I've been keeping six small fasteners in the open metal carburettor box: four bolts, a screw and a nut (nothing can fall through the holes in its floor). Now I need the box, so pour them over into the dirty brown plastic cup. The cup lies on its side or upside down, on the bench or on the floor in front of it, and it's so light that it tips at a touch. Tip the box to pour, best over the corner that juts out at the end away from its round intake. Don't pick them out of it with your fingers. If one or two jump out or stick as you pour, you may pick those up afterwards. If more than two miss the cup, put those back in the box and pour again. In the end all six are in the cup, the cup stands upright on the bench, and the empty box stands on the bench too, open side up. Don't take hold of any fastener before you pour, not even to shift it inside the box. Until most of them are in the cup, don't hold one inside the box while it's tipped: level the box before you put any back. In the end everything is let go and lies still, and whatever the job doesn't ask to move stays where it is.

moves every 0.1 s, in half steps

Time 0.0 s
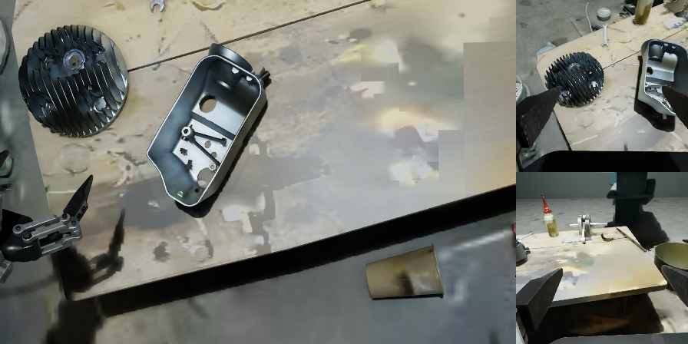C579 R552668248486525596599500514102e580645087 L417672277521560578596501473102e371626132

R499508498496502502500
R498516496494502505500
R495536491489506513500
R494554488481508516500
R492570484477510521500e488506502
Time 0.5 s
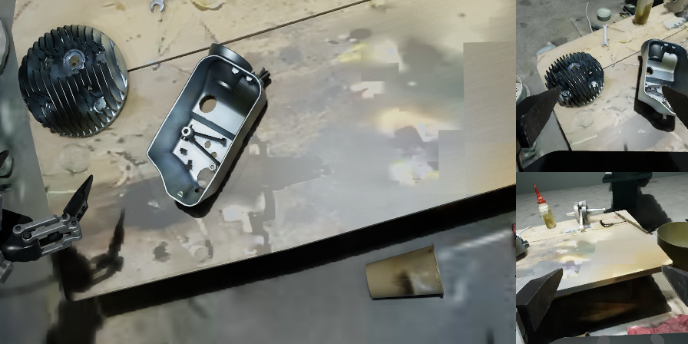C579 R551677246488534593599511509102e576646087 L417672277521560578596501473102e371626132

R494570485475510522500e492508506
R494552488482506514500
R495548491485508515500
R493564486479510520500
R496552488483508515500e515504512
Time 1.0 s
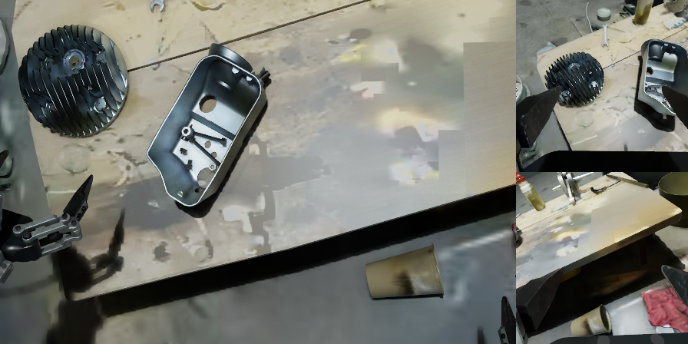C579 R549692242488548587596528497102e572648088 L417672277521560578596501473102e371626132

R499550489482508514500e526504516
R493564486478508518500
R493550490483506515500
R495550491482510514500e514508518
R494562489478512518500e517512525
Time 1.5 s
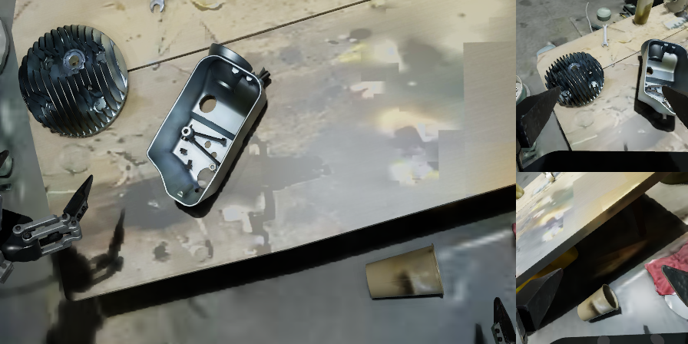C579 R548705239487561578590540484102e574650091 L417672277521560578596501473102e371626132

R489548492484506513500
R487544496483512511500
R473550496479520516500e480526531
R458550502477524516500e472532542
R453546504477524512500
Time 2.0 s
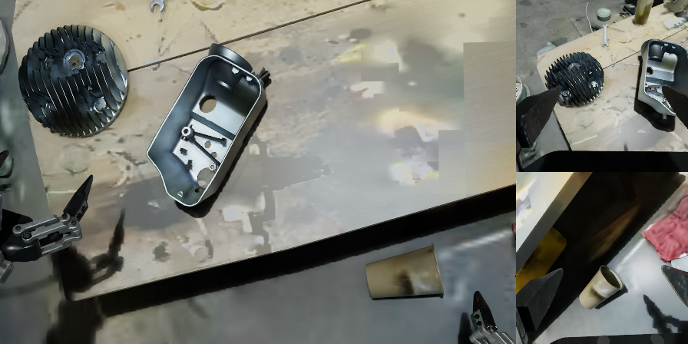C579 R543718238491573567580545461102e569656098 L417672277521560578596501473102e371626132

R444542509475526513500
R444542509475528513500e442536557
R446540512477528512500e460530561
R446540510477526512500
R444542509478526514500
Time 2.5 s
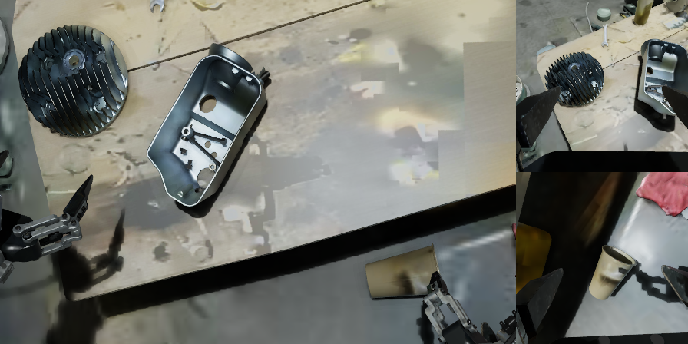C579 R530729239497586551562542433102e552664112 L417672277521560578596501473102e371626132

R448542509477528512500e473520570
R450544508474528511500e504522581
R449540511476526510500
R469524509487514505500
R470522507489512506500e511506548
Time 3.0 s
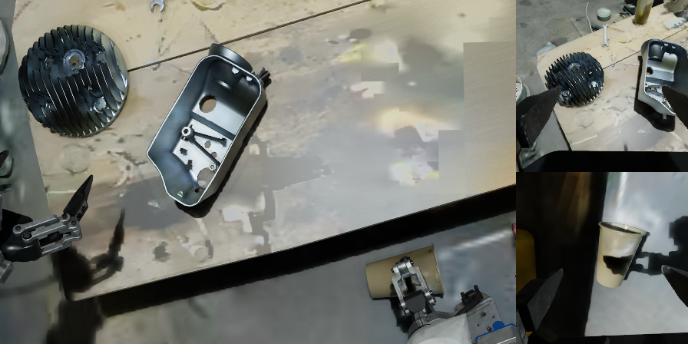C579 R519738240498594535541532415102e548668127 L417672277521560578596501473102e371626132

R471528501486516507500e514506553
R472526508485514506500
R482516505490508503500
R484512504493508504500e518502536
R487514500492510502500e531502538
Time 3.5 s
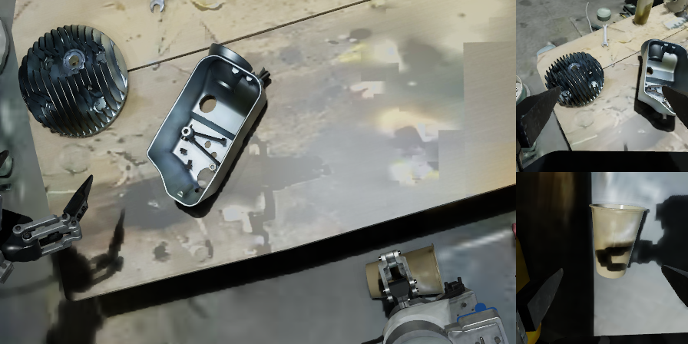C579 R514743240497597525530525408102e550668137 L417672277521560578596501473102e371626132

R489512506494506501500
R487512505495506503500
R489512501495508503500e518498531
R491508500496506502500e535498533
R497506504497502499500
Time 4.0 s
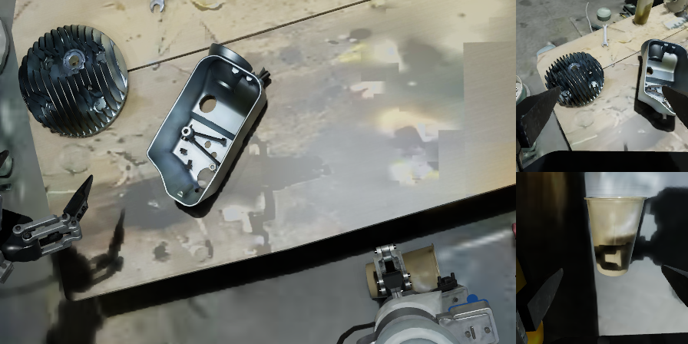C579 R511745241496598521524522405102e555668144 L417672277521560578596501473102e371626132

R490508503494504501500
R492508502494504501500e520496530
R497502504e528496524
R506500503
hold
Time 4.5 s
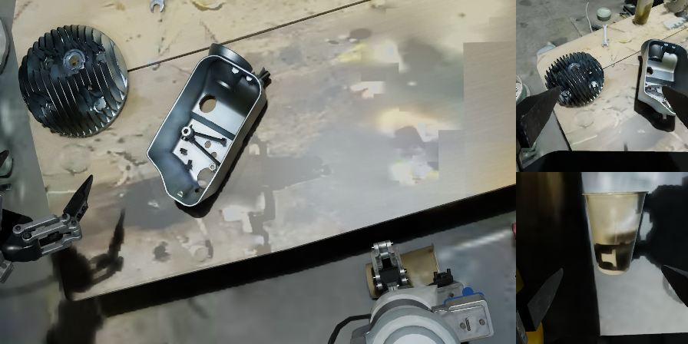C579 R510746241496598519522519404102e557668149 L417672277521560578596501473102e371626132

hold
hold
hold
R502506499500500500489
R505512497502502499489
R508528498502504499491e529496512
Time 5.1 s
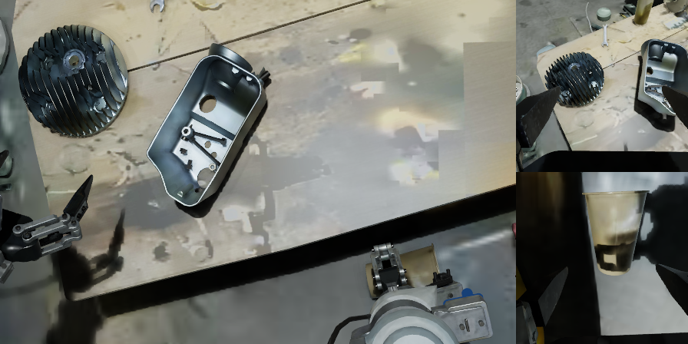C579 R510748241496598519521520404092e558668149 L417672277521560578596501473102e371626132

R509542495e537494519
R513548504
R504542507
R500538504
R499520503e523492526
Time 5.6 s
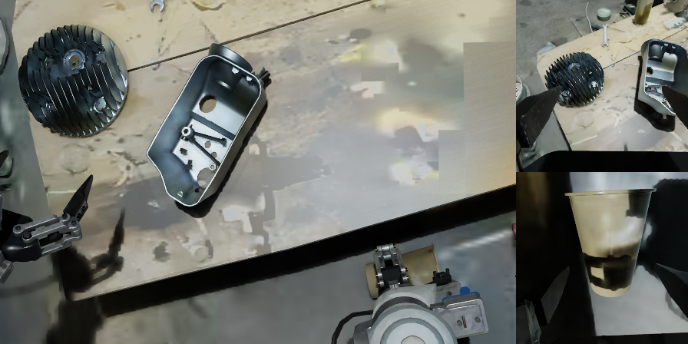C579 R510758241496598519520519404091e561667152 L417672277521560578596501473102e371626132

R500516504e529492530
R508516512
R502518504
R499518503
R496514505e513494520
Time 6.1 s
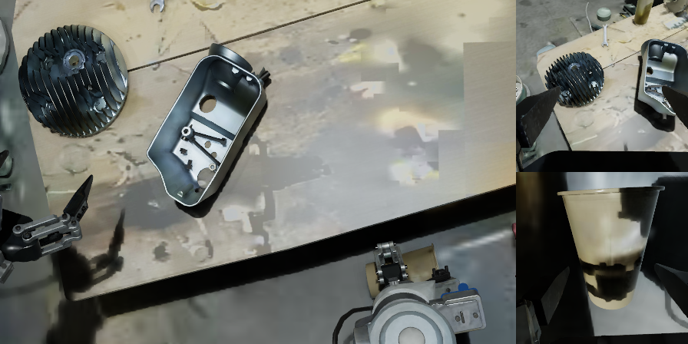C579 R511762242496598519520519404091e564666156 L417672277521560578596501473102e371626132

R497508504e519492524
R507508505
R502510504
R501510502500502500460
R498504501500500500460
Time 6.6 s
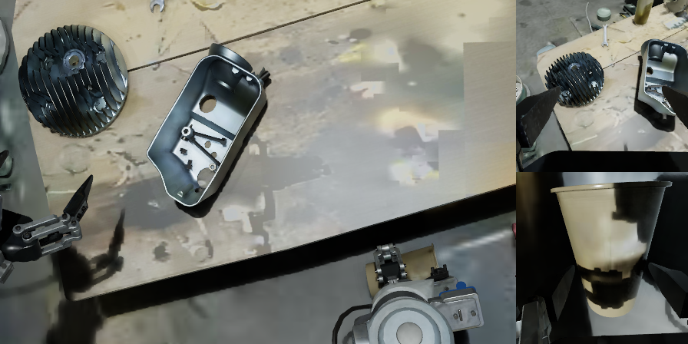C579 R511764243497598519520519404070e566665159 L417672277521560578596501473102e371626132

R499500503500500500460e511494512
R499500503500500500460e513494511
R502500504500500500460
R501500502500500500460
R504500503500500500460
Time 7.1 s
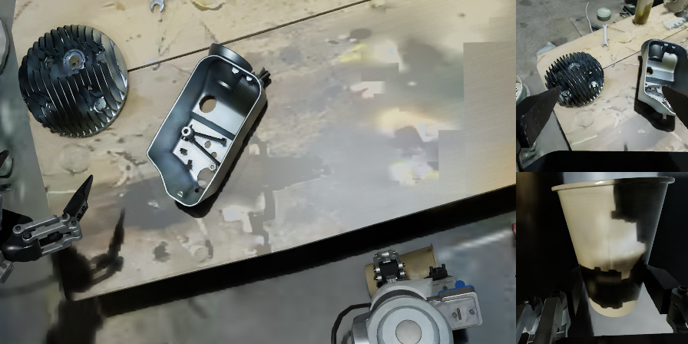C579 R510764243497598519520519404058e567664160 L417672277521560578596501473102e371626133

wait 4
R501492502 L502502504
R501484502 L505504509
R502462504504498500490 L510510520502498495500e488484524
R501446506508494498490 L513514529502496495500e488484533
R502438504516488496490 L513522534500498496500
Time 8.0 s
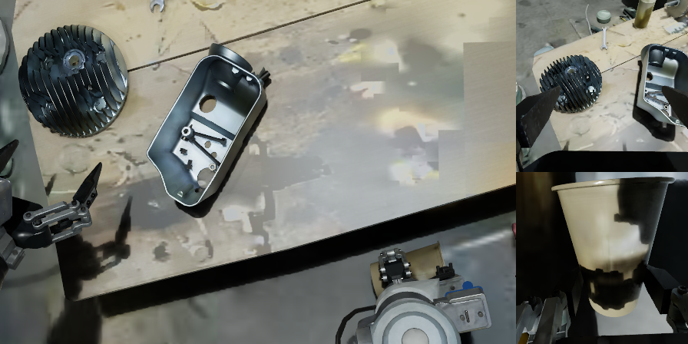C579 R512756244498597522523522405058e571664159 L419674281522558578597499474102e370625137

R502436504521484496490 L521520541503498492500
R506440499525478496490 L522522543503496492500
R508442503529474494490 L522522543503496492500e509512543
R509446500530474493490 L521520545503496492500e505504545
R507444501530474493490 L516524544502498495500
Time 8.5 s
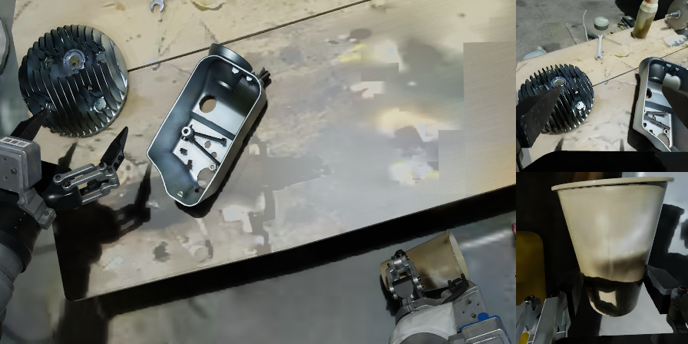C579 R517741246497589545542542419058e585660152 L425678292524555580597492477102e373630146

R508444498530474493490e548484457 L520522539499498494500
R506444499530474493490e548482457 L522520534
R507448496529476494490 L521512523496500500500e505500536
R512446501529474494490 L519510515492502502500e494484537
R511446499529474494490 L515504508488506506500
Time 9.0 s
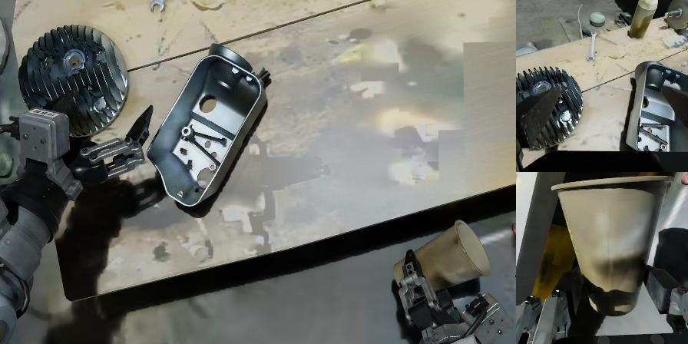C579 R521727249490574567561557445058e598654144 L430683297525558577597490477102e376633155

R511446499529474492490 L517504502487508509500
R508448498528474492490 L517500502488506508500
R510448497529476494490 L521502501486506507500e490470541
R513446500530476493490e543462473 L522502502486506507500e488462547
R512448496528476492490 L513500502488508511500
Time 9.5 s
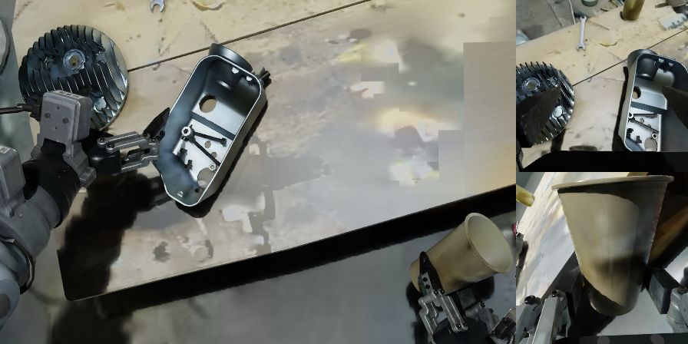C579 R524713250478555581574563477058e611644140 L435684297525569568596494472102e375627165

R513448500528476492490 L518504500487508509500
R515446503529476492490 L522502502486506507500
R508454507529474492490 L514502502488506511500
R500462509528474492490 L511502503488508511500
R491476522524474490490 L513504500485508510500e494418562
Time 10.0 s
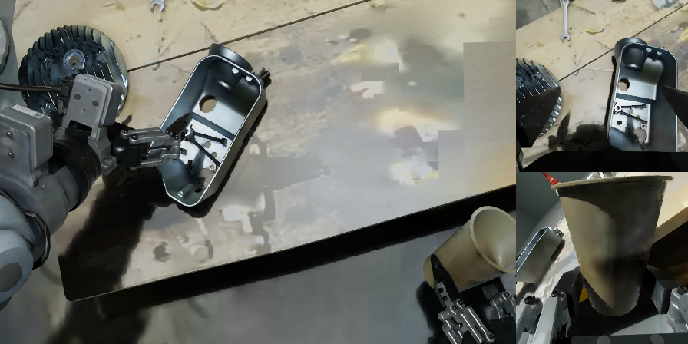C579 R525701253462535586580559512058e619636139 L441685296524579556594495466102e374614178

R479486533524472490490 L508502503486506512500e501416563
R467494544524470490490 L509500504489506513500
R461502547523470488490 L513502504488508511500
R460502550523470488490 L517502502487508509500
R460502550521470489490 L511500503488506511500
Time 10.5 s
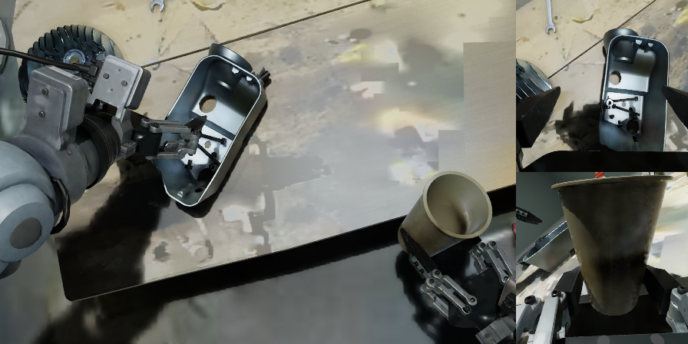C579 R516699263441521578576546545058e616639149 L446686295521587544592497461102e377596193

R461504552520472487490e468526546 L511502503488506511500
R460502552522470486490e464528548 L513502502486508512500e542418559
R462500553523470488490 L511502503486508512500e548416558
R467500558523472488490 L507500505488506511500
R463502555523472488490 L505502506488506511500
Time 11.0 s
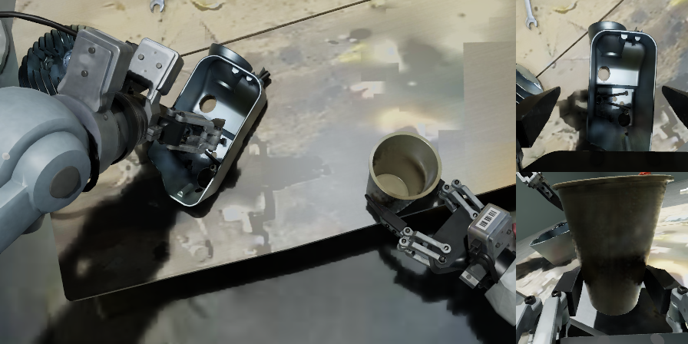C579 R505699275423514562564526573058e607644162 L451688295517594531590499456102e388578206

R460502552521472489490 L508502503488506511500e568426548
R479504533512484494490 L501498506493504508500
R483504532512486494490 L495498507495504507500
R474508525514480493490 L499504503492502506500
R472498533514482493490 L510500502492504506500e557458527
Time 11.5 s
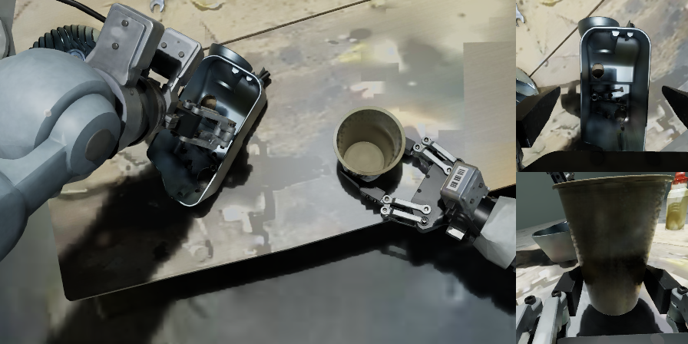C579 R497699283414512549550512586058e598645176 L454689294513597522588499452102e400567214

R489502522507492496490 L503498505496502505500e543462518
R489504514505492497490 L495498507497502504500
R485504510507488496490 L497500504497502504500
R484498517509490495490 L502500504497502504500e539474514
R489502514507492496490 L505500502496502502500e546468515
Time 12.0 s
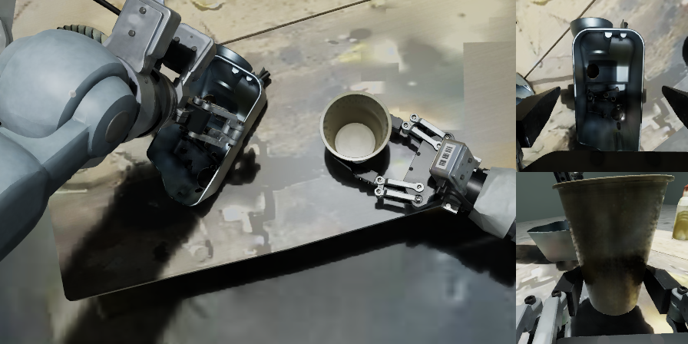C579 R495699287410511542543504590058e592645183 L456689294512598518587499450102e409562218

R488504508505492497490 L496496505498502505500
R490504507503496496490 L494498505
R490500507503496496490 L501498502498500501500e536480508
R488500506504492498490 L501500502496502502500e546474510
R489500506504494498490 L494498505
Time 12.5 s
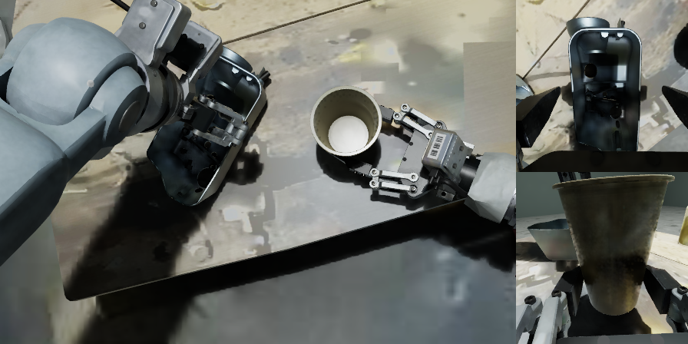C579 R493699289408512538539501592058e588644188 L456689294510598516586499449102e416557220

R496502505 L492498506
L496498502e512492501
Le512492501
L499496503
hold
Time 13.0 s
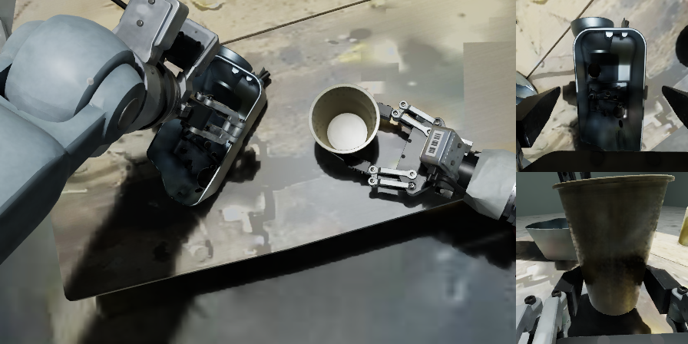C579 R492699290408513538538500592058e587644188 L455689295509598516586500449102e419556220

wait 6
R500502500 L501506502
R500506500 L500512504500498500500
R500514500 L500530504e529510512
R500520500 L502544504500496500500e533518516
R503522501 L496550502
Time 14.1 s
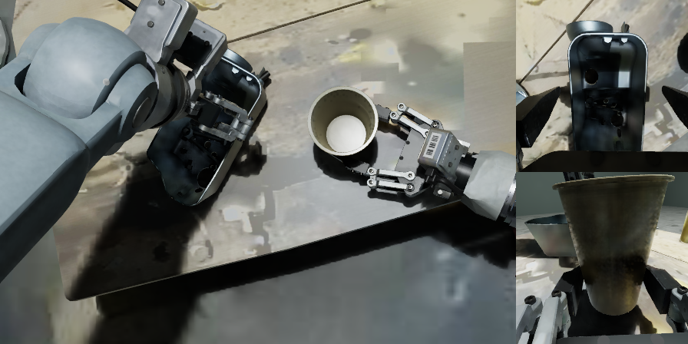C579 R492702289408512538538500593058e586644189 L457694296510598517587500451102e423558222

R503520501 L494548501
R504516503 L496542502
R503510501 L498526501
R503506501 L497520499
R501504502e488510495 L500520500e516510505
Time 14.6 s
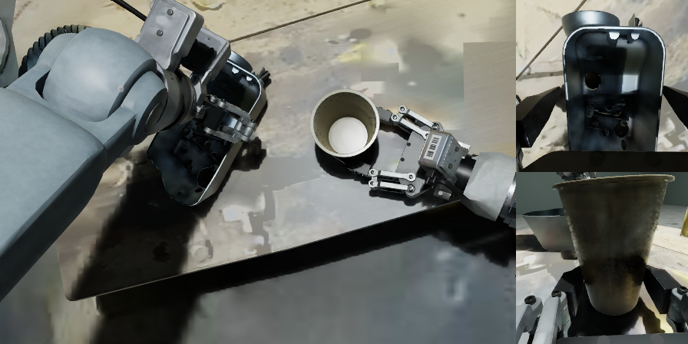C579 R492705289408513538538499593058e583645189 L456701297509598517587500451102e425563224

R500504500e487510496 L499522498e519510506
R502504504 L497520499
R504508503 L496518500
R501504502 L499518498
R501502502 L501518497
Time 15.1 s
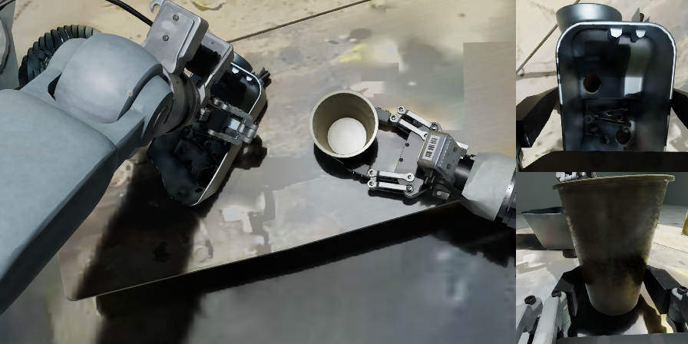C579 R492705290408513538538500593058e582646189 L456705297509598517587500451102e427565225

L500514500498500501460
L499508498498500501460
L499504498500500500460
L497504499501500502460
L497504499501500502460
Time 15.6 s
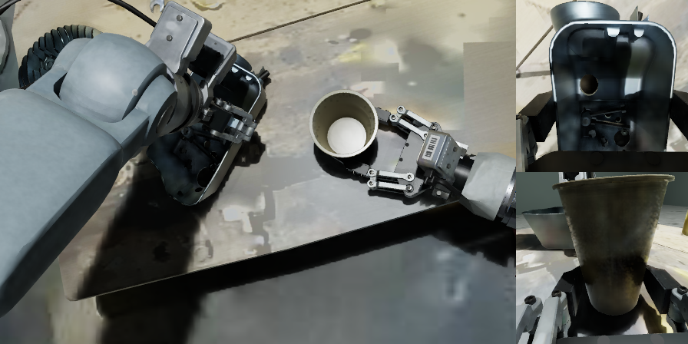C579 R492705290408512538538500593058e581646189 L457706297509598516587500451089e428566225

L497504499500500500460
L497504499
L497504499
L497504499
L497504499
L497504499
L497504499
L497504499
L497504499
L497504499
L496496497
L498486496
L502464499503502501490
L509442504
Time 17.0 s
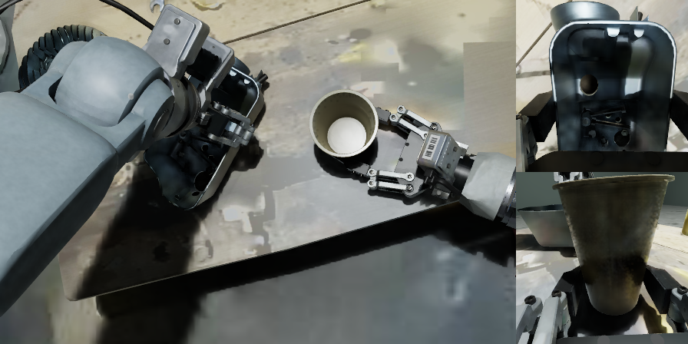C579 R492705290408512538538500592058e581646189 L456703295509598516587500450089e427563224

L529422517515506499490
L547416521522510500490
L571416515529514499490
L583420518533518499490
L591422514533520499490e482464482
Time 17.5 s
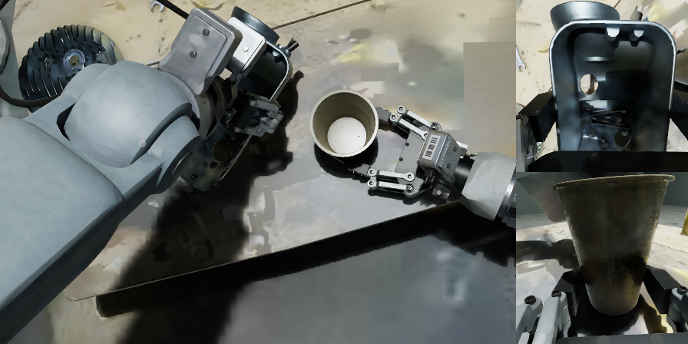C579 R492705290408512538538500592058e581646189 L469685301511592538581514443089e426550220

L589424515533520499490e474478484
L590422517534518496490
L588420517535520498490
L585422517535520498490e494488492
L585422517535518498490e487500498
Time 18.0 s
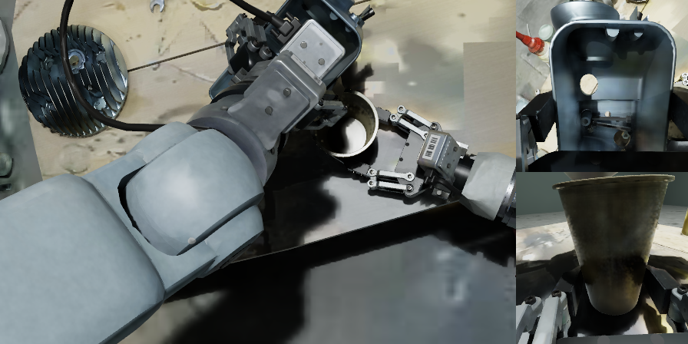C579 R492705290408512538538500592058e581646189 L488667306520576562571532437089e424546218

L583434513535516493490
L581446508535518493490
L568468501535516493490
L563478499535516493490e495546516
L535496493519510497490e481544512
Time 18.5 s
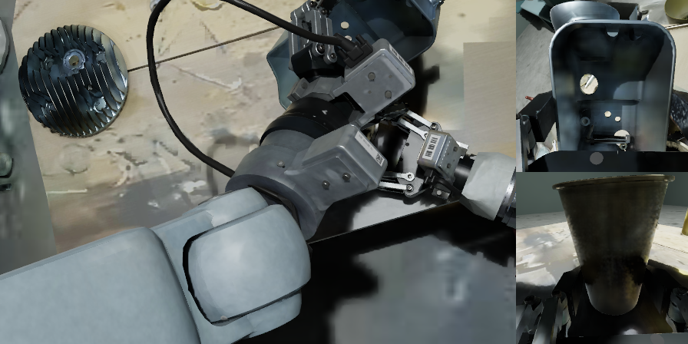C579 R492705290408512538538500592058e581646189 L505658308533554578564548440089e425552220

L531496495514506493490
L538484503523508492490
L540490499521508493490
L521498498512504496490e490534507
L515492503512504496490e482534505
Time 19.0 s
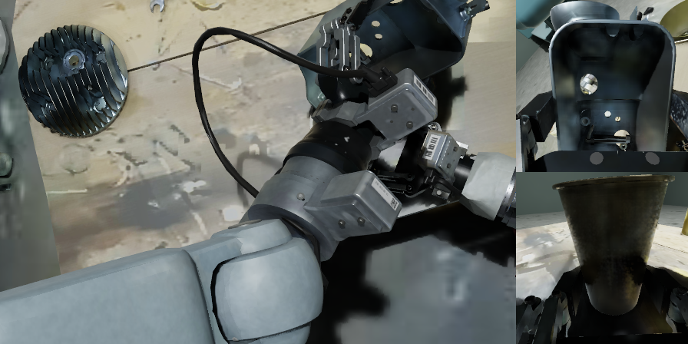C579 R492705290408512538538500592058e581646189 L512658307540542582562553443089e424559223

L515486508512502494490
L521486505511504494490
L522486502512504496490
L518486504512504496490e493526504
L515492503510504497490e488530502
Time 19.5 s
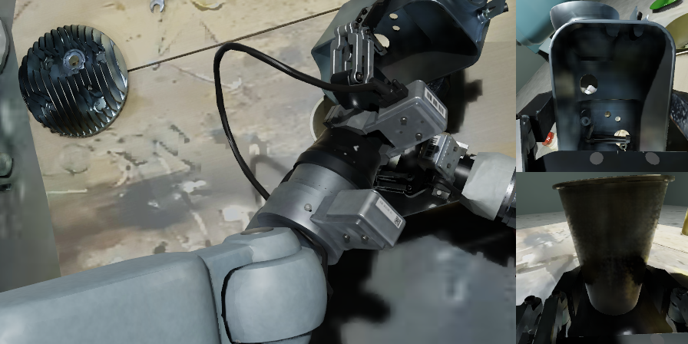C579 R492705290408512538538500592058e581646189 L516657307544532584562556445089e424566224

L512490505510502497490
L510486506508500498490
L507486505
L505486504
L505486504
L505486504
L505486504
L505486504
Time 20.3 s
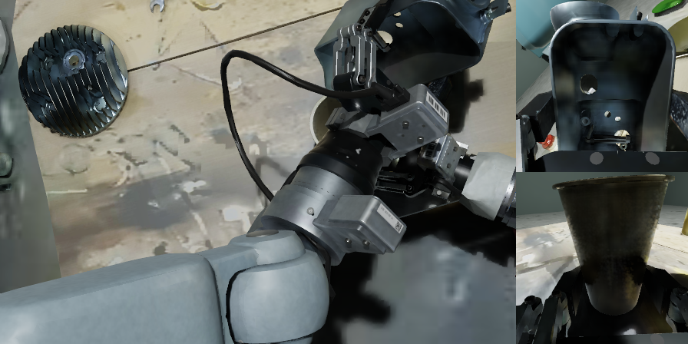C579 R492705290408512538538500592058e581646189 L516657307545529585562558447089e423569224

L505488504
L505490504
L502492504
L501494502
L501494502
L501496502
L501496502
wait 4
L501498497504500498490
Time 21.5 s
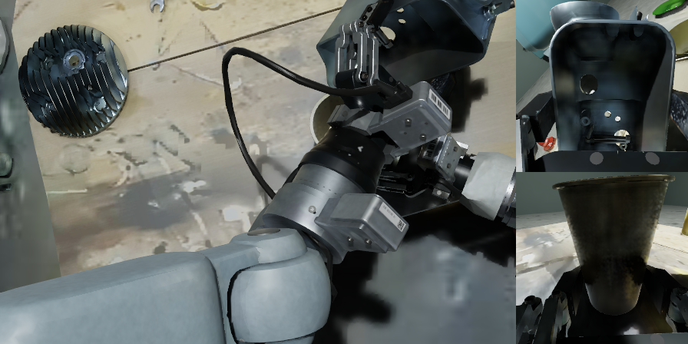C579 R492705290408512538538500592058e581646189 L517655308545528585563558448089e423569224

L501498493507502496490
L497506481512504494490
L492514472519504493490e485552501
L491520464522504491490e482568500
L488520464523504488490
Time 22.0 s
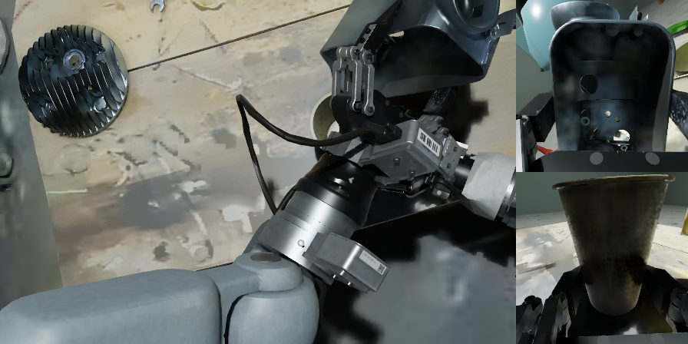C579 R492705290408512538538500592058e581646189 L517653303550508586566562456089e422578225

L487518466523504488490
L482518469522502491490
L486518469520502492490e486570489
L487516471520504492490e477576485
L481514476518502491490
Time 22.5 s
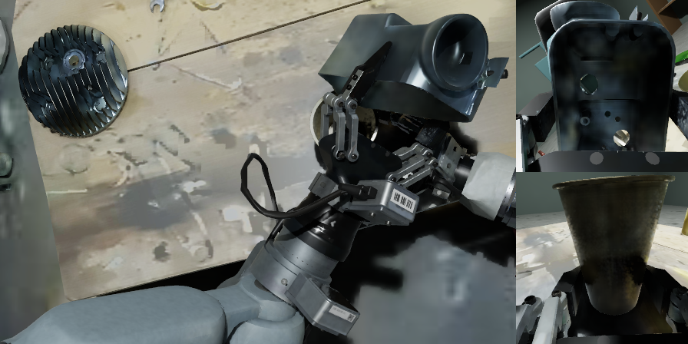C579 R492705290408512538538500592058e581646189 L515653295553484583570563467089e420594223

L481510481516500492490
L485510481514502493490e478562480
L491512478514502493490e472570472
L480514483514498493490
L485510483514500493490
